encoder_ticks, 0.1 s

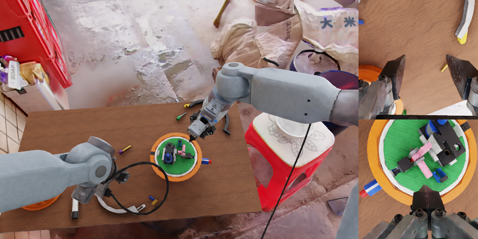R joints -135 -59 87 87 34 12 -58, 463 -37 595, -14 37 -92, 65 73 20, 0. L joints 103 44 -52 -129 46 -31 32, 368 214 580, 24 -2 -97, 50 86 10, 49. Camera 103 31 1381, 50 -4 -87, -8 -100 0
512,1382,3044,3043,2431,2180,1383,0,3218,2553,1460,576,2566,1694,2414,49

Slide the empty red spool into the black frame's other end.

513,1424,3041,3072,2447,2151,1412,0,3172,2544,1545,588,2665,1670,2315,50
